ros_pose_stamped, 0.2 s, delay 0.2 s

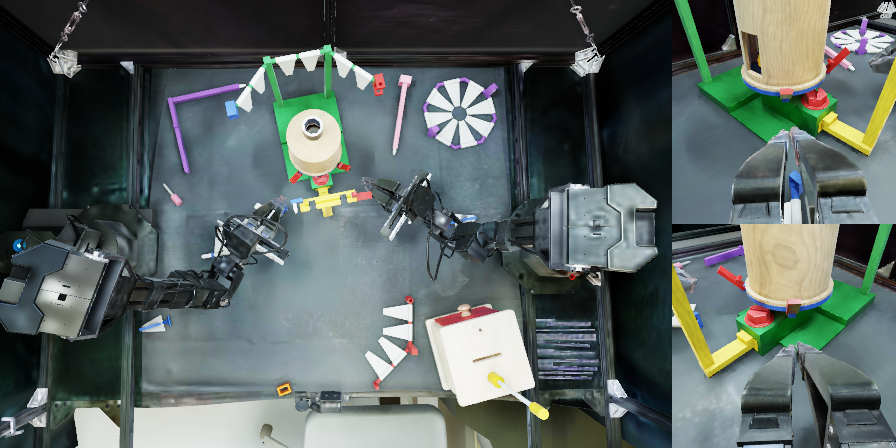R 136 -77 68, 55 81 -18, 83 -56 1, 0. L 99 100 67, 82 -55 -17, -56 -83 1, 0. Camera -20 6 857, 9 -2 -100, -1 -100 2
right_pose: {position: {x: 0.1358, y: -0.0773, z: 0.0679}, orientation: {x: -0.676, y: -0.364, z: -0.568, w: 0.297}}
right_gripper: {position: 0.0000}
left_pose: {position: {x: 0.0990, y: 0.1002, z: 0.0671}, orientation: {x: 0.732, y: -0.218, z: 0.616, w: 0.192}}
left_gripper: {position: 0.0000}

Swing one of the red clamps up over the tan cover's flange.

right_pose: {position: {x: 0.1358, y: -0.0772, z: 0.0681}, orientation: {x: -0.676, y: -0.363, z: -0.568, w: 0.297}}
left_pose: {position: {x: 0.1107, y: 0.0933, z: 0.0643}, orientation: {x: 0.732, y: -0.219, z: 0.616, w: 0.190}}
